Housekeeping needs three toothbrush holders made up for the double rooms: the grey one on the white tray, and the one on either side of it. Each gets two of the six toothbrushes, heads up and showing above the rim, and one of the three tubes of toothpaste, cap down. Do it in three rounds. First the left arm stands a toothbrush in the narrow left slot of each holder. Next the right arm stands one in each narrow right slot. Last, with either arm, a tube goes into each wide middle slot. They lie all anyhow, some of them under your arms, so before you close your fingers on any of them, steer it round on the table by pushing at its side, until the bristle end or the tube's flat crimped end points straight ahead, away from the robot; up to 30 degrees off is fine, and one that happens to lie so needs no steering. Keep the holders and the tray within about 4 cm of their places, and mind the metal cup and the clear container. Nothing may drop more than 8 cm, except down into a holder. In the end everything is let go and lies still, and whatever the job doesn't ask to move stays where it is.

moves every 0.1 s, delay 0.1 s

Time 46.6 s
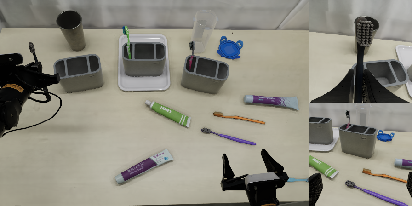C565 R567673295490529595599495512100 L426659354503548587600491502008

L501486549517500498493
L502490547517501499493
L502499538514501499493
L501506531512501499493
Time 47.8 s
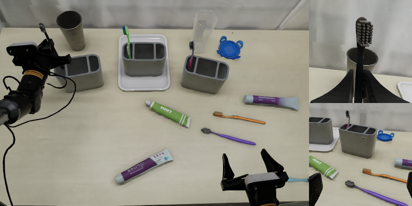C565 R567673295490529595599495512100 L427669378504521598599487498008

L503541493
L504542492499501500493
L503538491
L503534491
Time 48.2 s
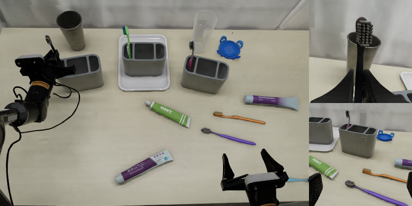C565 R567673295490529595599495512100 L428681376505521598599487498008

L502522493
L501513495
L501508496
L500508496
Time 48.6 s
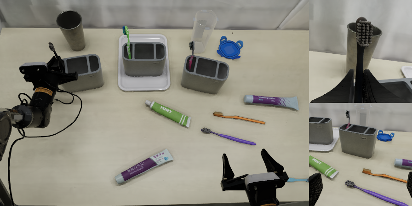C565 R567673295490529595599495512100 L429686375506520598599487497008

L500508496
L500507497
L500504498
L500503499
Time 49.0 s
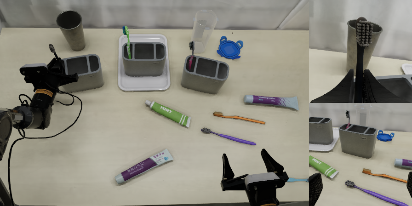C565 R567673295490529595599495512100 L429687374506522597599487497008

hold
hold
hold
hold
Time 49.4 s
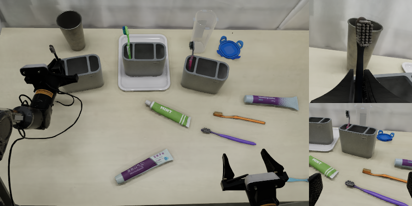C565 R567673295490529595599495512100 L429688374506522597599487497008

L500499499500500500540
L500499499500501500540
L500499499500501500533
L500499499500500500513
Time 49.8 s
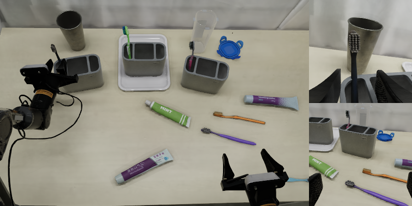C565 R567673295490529595599495512100 L429688374506522597599487497043

hold
L499498500
L500498500
L500498500
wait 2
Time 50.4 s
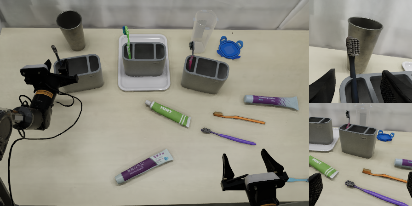C565 R567673295490529595599495512100 L429688374506523597599487497050

hold
hold
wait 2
R502500501495500494460 L499495484498500500500
R505500503491500489460 L499490468496500500500
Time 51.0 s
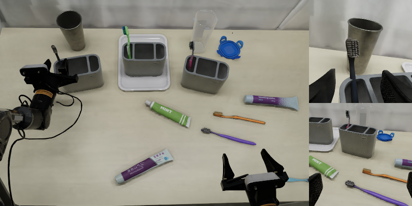C565 R567673295490530595599494512092 L429687373506522597599487497050

R508500507484498481465 L494483451489499501500
R511498510479497476484 L488479443482498503500
R513500513476495473495 L481480437478496504500
R514502516474492472500 L478485435476495505500
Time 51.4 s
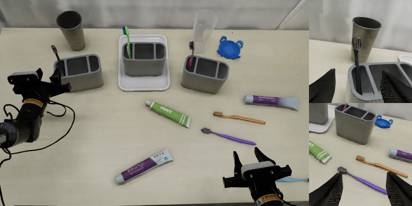C565 R569673297496549587597480516050 L426679358503532595599488501050

R514507519473489474500 L479492428475496505500
R514511521471487477500 L481496423475496505500
R513516523470485481500 L486503428477498504500
R514520524470484483500 L490507435478498503500
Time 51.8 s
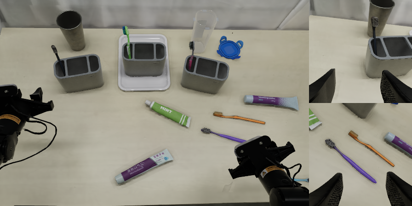C565 R573676303504574567585462537050 L418672335496554584600496507050

R515527524469483486500 L495508457482500501500
R516531524469482489500 L498507476485501499500
R517539523469480492500 L500504492491501499500
R518545521469479495500 L500499499496501499500
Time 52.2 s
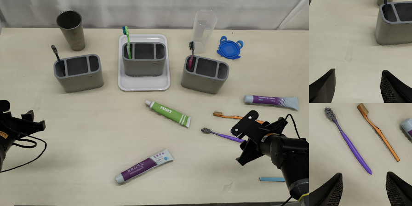C565 R578685312506593537570469565050 L415674321493569572600501508050

R516548516472481499500
R515548512475483501500 L501499502
R510540507482488502500 L501499502
R507533503488491502500 L500498502
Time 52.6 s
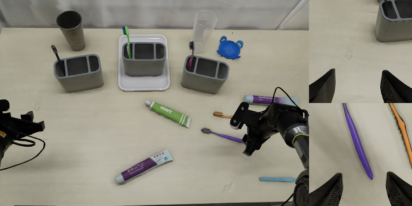C565 R584701317502600509554491584050 L415674320494570571600501508050

R503519500494496502500
R502509501497498501500
R501502501
R501501502
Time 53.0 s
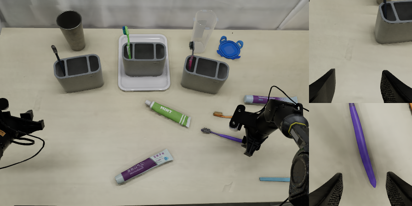C565 R585708317500600501549499587050 L415673321494570572600500508050

R501501502
R501501502
hold
hold
hold
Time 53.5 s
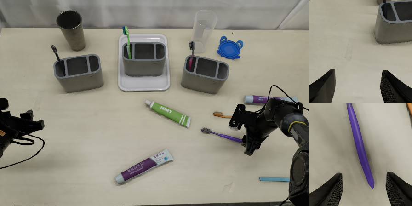C565 R585708318500600501549499587050 L415673321494570571600500508050

R502510500
R504520500
R504525500
R502526498
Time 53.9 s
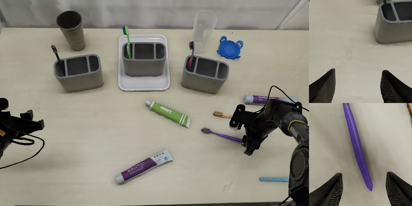C565 R586711318500600501549499587050 L415673321494570571600500508050

R500521496
R499517495
R499513495
R499512495
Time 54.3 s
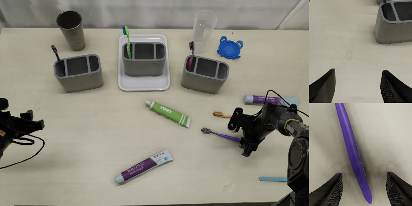C565 R586717319500600501549499587050 L415673321494570571600500508050

R499511495
R499511495
R499508494
R499507494
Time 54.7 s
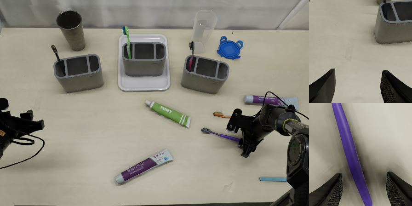C565 R586719319500600501549499587050 L415673321494570571600500508050

R499506495
R499506494
R499507494
R499507494
R499506494
R499506494
R499507494
R499507495
R499506494
R499506494
R499506495
R499501494
R498496493
R497497486
R495498480499502500500
R492498474500511500500
R488498471500519500500
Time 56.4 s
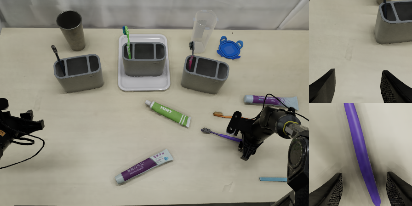C565 R585719315500600500550500587050 L415673321494570571600500508050

R481498469500530500500
R474499466500536501500
R467499468501539501500
R464499471501540500500
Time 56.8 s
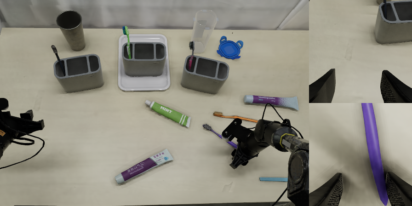C565 R579719306500600499575501567050 L415673321494570571600500508050

R461499478501539500500
R461499482501538500500
R467499488501531500500
R473499492501525500500
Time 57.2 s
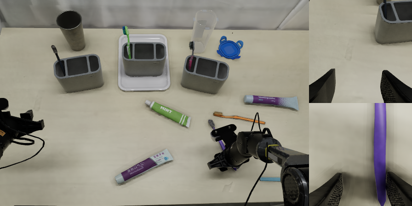C565 R567719300500600499596500529050 L415673321494570571600500508050

R486499497501514500500
R495499501501506500500
R503498516
R506498529
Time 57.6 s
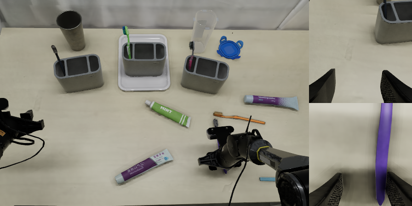C565 R562719299500600499599500512050 L415673321494570571600500508050

R506499539
R505500541
R503500535
R502500530
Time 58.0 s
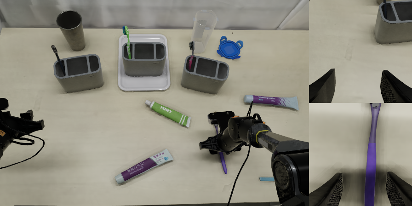C565 R564719313499600502599500512050 L415673321494570571600500508050

R501500516
R501501505
R501501498
R502501497
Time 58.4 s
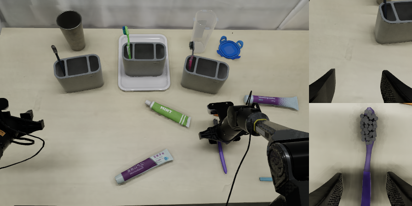C565 R564719320499600502599500513050 L415673321494570571600500508050

R501500497
R501500497
R501500498
hold
hold
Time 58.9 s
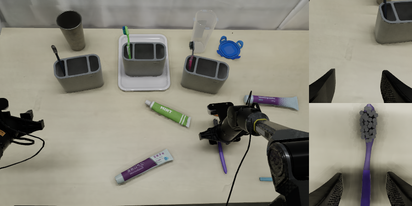C565 R564719319499600500599500513050 L415673321494570571600500508050

hold
hold
R501500501500500499460
R502500502500500499460
R502500502500501500464
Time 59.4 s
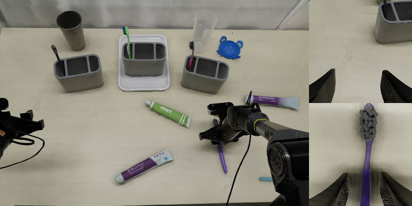C565 R564719319500600500599500513026 L415673321494570571600500508050

R501500502501501500484
R501500501501501500491
R500500501500501500491
R493489510503499501491
R487478519507498501492
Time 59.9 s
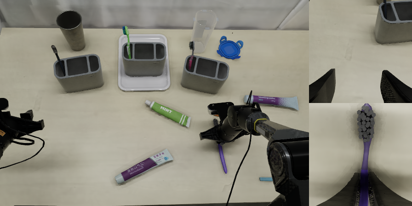C565 R565719319500600500599500513009 L415673321494570571600500508050

R471469536513495503492
R457462548519493504492
R446460553522491506491
R440460552523491507491
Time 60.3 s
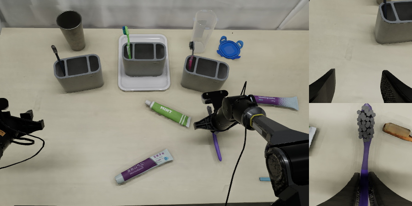C565 R557711330498599512598500519009 L415673321494570571600500508050

R437459550523491509491
R433458547523491510492
R431457541522491511491
R428459536521491512492
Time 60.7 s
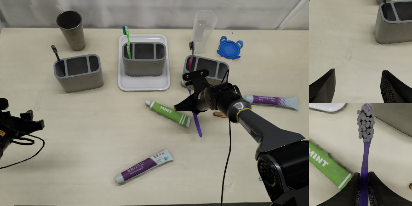C565 R538699346488593535595501530009 L415673321494570571600500508050

R427458530519491513492
R426457526519491513492
R425454521518492515492
R423453517518492516492
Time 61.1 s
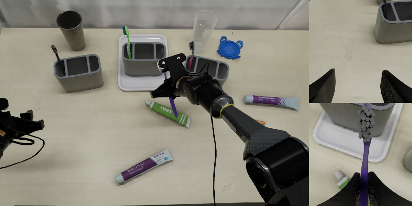C565 R516686357474582551591504541009 L415673321494570571600500508050

R424451512517492516492
R424449509517491517492
R432451506515492516492
R439454505514493515492
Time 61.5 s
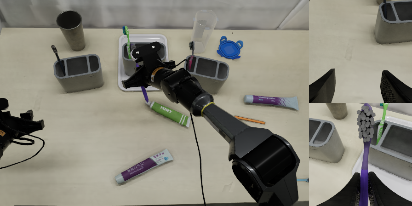C565 R492673362457567561586509550009 L415673321494570571600500508050

R454463505511495512492
R464469505509497511492
R478479503505499507492
R487486502503499505492
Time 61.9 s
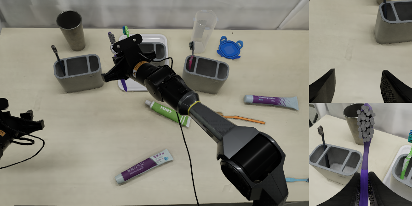C565 R478664364447555565582512556009 L415673321494570571600500508050

R493490500502499503492
R494492499502499503492
R495492499502500503492
R495492500502500503492
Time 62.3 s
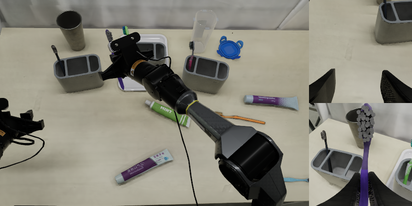C565 R477663364447554565581512557009 L415673321494570571600500508050

R496493500502500503492
R497494500
R498496500
R499498499
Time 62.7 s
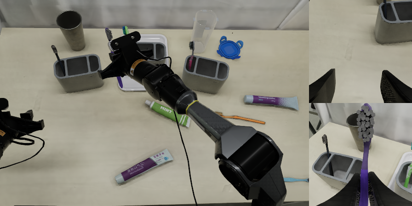C565 R477661365446552566582513556009 L415673321494570571600500508050

hold
hold
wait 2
R490493510503500502492
R479486520506500505492
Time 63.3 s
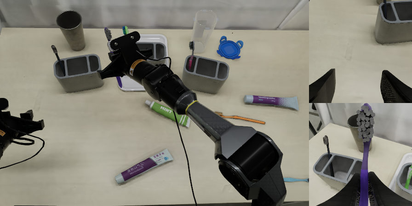C565 R476661365445551566581513557009 L415673321494570571600500508050

R468480531510499509492
R462480536513499512492
R463487536513499513492
R466493534513500513492
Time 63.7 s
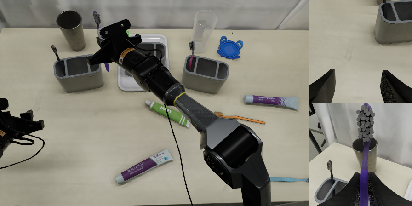C565 R466654375441537572580514559009 L415673321494570571600500508050

R474504526509500510492
R481513520507500507492
R488524513503500504492
R492532509
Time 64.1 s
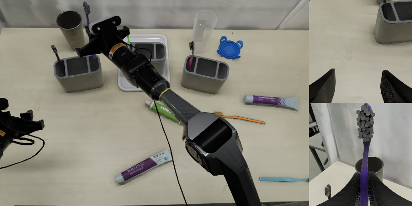C565 R458656384437523574578515561009 L415673321494570571600500508050

R495534504
R497533502
R499536499
R500541497
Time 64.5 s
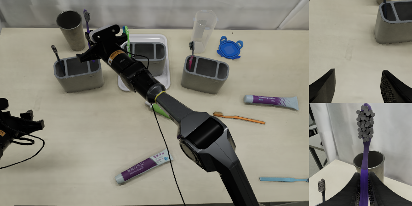C565 R457666385437520575577515561009 L415673321494570571600500508050

R500545495
R500546494
R501542494
R502537494500500500492
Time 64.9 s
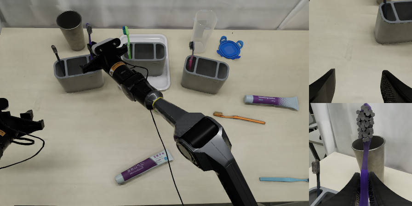C565 R456678383437521574577516562009 L415673321494570571600500508050

R502525497
R502514499
R501508500
R501505500
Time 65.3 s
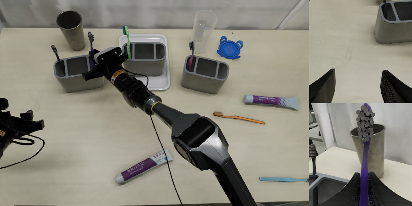C565 R457684382436520575577515562009 L415673321494570571600500508050

R501506500
R501506500
R501506500
R501505500
R501504500
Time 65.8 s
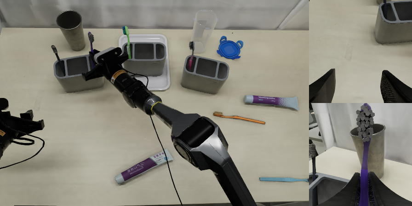C565 R457685382436520575577515562009 L415673321494570571600500508050

hold
hold
hold
hold
R501500500500500500540
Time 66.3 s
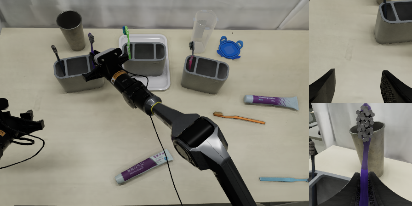C565 R457686382436521574577515562009 L415673321494570571600500508050

R501500499500500500540
R501499499500500500531
R501498499500500500511
R501497500
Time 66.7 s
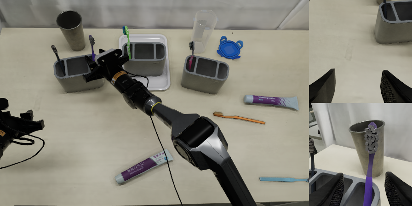C565 R457687382437521574577515562048 L415673321494570571600500508050

R500496500
R500495500
R500495500
R500496500
R500496500
R500496500
R500496500
R500497500
hold
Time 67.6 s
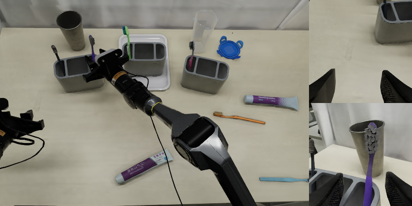C565 R457686382437521574577515562049 L415673321494570571600500508050

hold
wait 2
R510496490499500499500
R521491480498500498500
R540483475495501492500
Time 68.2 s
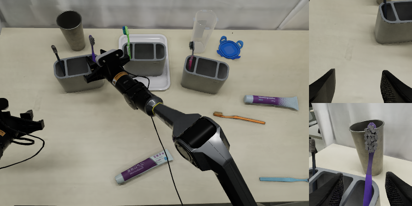C565 R459686380437522574577515561049 L415673321494570571600500508050

R554478476493503486500
R570478486492504480500
R581484497492506476500
R587492502492506474500
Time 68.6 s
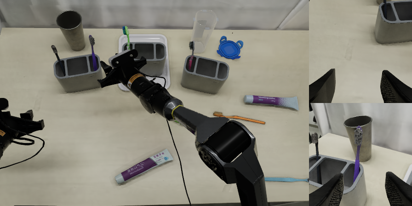C565 R475677371443536574581510558049 L415673321494570571600500508050

R588499500493505473500
R588504496492505474500
R588506494492504474500
R588509491491503474500
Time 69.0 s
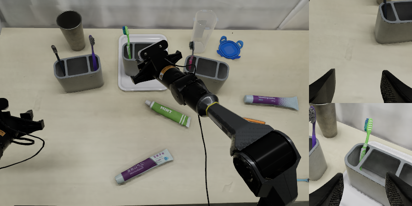C565 R503673370459555573585493553049 L415673321494570571600500508050

R587510489489502475500
R586514485487501476500
R586516482485501477500
R585519479482499478500
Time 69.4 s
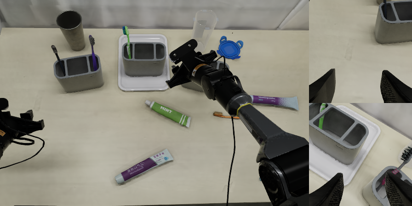C565 R531674366478571567582476552049 L415673321494570571600500508050

R584520477480499479500
R583522474478497480500
R581521473476496482500
R578522472474495486500
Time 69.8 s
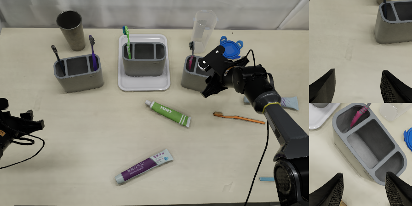C565 R558680358494587549575471559049 L415673321494570571600500508050

R577525471473494488500
R571537467471493492500
R565546465470493496500
R549553468474494499500
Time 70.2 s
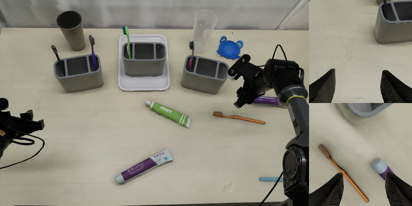C565 R583688348503597524569481570049 L415673321494570571600500508050

R535556472479495501500
R519548480486497502500
R509542483490498502500
R504528489494499501500
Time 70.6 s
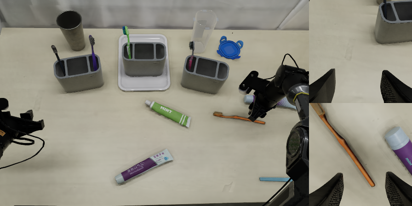C565 R593702341501600505566496575049 L415673321494570571600500508050

R502517493496499501500
R501510495496500501500
R501508495496500501500
R501508495496500501500
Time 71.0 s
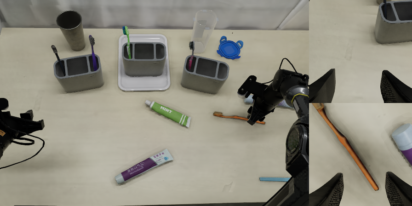C565 R593706340501600503565497576049 L415673321494570571600500508050

R501507495497500501500
R501505496
R501503498
R500502498
